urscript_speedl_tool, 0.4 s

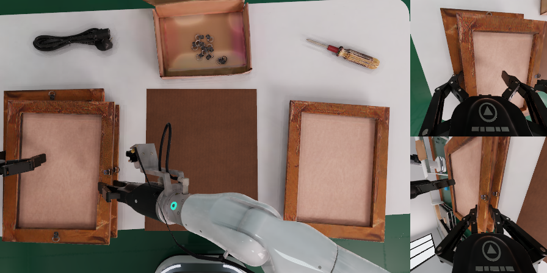R -222 769 -64, -70 71 9, 71 70 7, 35. L -422 782 9, 26 93 25, 96 -25 -8, 103. Camera 856, 1 100 7, 100 -1 0

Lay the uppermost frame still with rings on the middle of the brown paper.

speedl(in_tool([0.001, 0.001, 0.000, -0.01, -0.01, 0.01]), a=5) # right
rq_move(177) # right
speedl(in_tool([0.001, 0.001, 0.000, 0.01, 0.02, 0.00]), a=5) # left
rq_move(7) # left
